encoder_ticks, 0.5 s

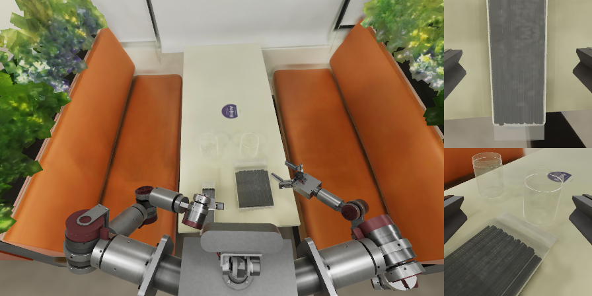R joints 87 -70 -77 -113 63 50 -36, 430 -209 213, 69 64 -33, 68 -73 0, 82. L joints 33 99 -14 -99 -42 113 -108, 282 117 80, 25 1 -97, 1 -100 -1, 82. Camera -129 32 1257, 54 2 -84, 2 -100 -1
3042,1256,1172,766,2766,2618,1642,82,2429,3169,1884,920,1574,3337,818,82

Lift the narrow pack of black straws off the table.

3042,1256,1172,766,2766,2618,1642,82,2436,3160,1893,938,1586,3310,830,82
